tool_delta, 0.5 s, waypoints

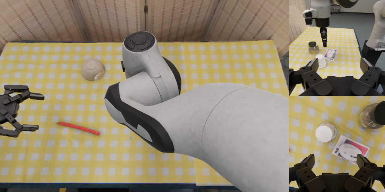R -12 683 286, 0 100 -1, 96 0 27, 85. L -306 544 188, 92 39 3, 5 -4 -100, 84. Camera 851, 0 92 40, 100 0 0

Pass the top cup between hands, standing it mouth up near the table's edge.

R536472533499501472500 L512506503498505506501
